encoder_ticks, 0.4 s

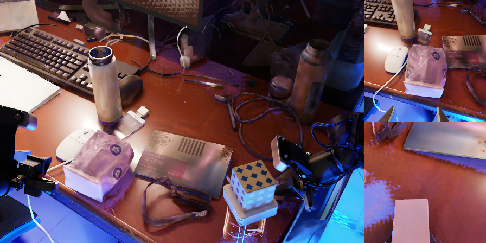R joints -2 129 98 -59 -49 -93, 431 -190 27, 0 76 -65, 100 0 1, 19. L joints -10 49 45 -24 4 3, 305 234 221, 84 -22 -49, -26 -97 0, 37. Camera -129 -36 719, 74 5 -68, 7 -100 0
2028,3520,3162,1377,1490,985,19,1931,2601,2558,1780,2089,2077,37

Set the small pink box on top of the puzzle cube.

2025,3464,3186,1302,1478,1004,13,1931,2601,2558,1780,2089,2077,36
